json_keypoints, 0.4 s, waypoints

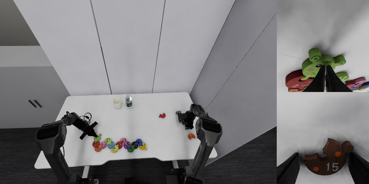R 369 -434 12, -1 0 -100, 99 -15 -1, 64. L 303 268 27, -19 -51 -84, 67 -69 27, 0. Camera -81 -15 880, 69 -4 -72, -5 -100 1
{"right": {"points": [370.0, -434.5, 132.0, 327.7, -427.7, 12.3, 410.9, -440.4, 11.7]}, "left": {"points": [325.7, 329.2, 127.1, 309.8, 261.0, 29.2, 296.4, 274.7, 23.8]}}

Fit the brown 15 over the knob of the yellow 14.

{"right": {"points": [370.1, -434.1, 131.0, 339.3, -429.0, 11.1, 399.9, -438.8, 10.9]}, "left": {"points": [324.5, 328.9, 124.2, 308.0, 262.0, 25.4, 294.6, 275.9, 20.2]}}
